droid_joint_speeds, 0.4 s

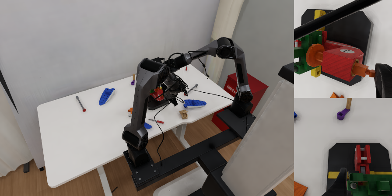R joints 51 117 -79 -54 39 86, 386 8 177, 64 5 -76, 7 -100 -1, 81. L joints -63 110 -54 60 27 -32, 251 -3 118, 51 -16 -85, -86 -17 -48, 0. Camera -392 449 840, 66 -33 -68, -45 -89 0

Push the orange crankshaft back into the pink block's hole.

[0.09, -0.24, 0.11, 0.11, 0.13, -0.09, 0.20, 0.00, 0.00, 0.00, 0.00, 0.00, 0.00, 1.00]
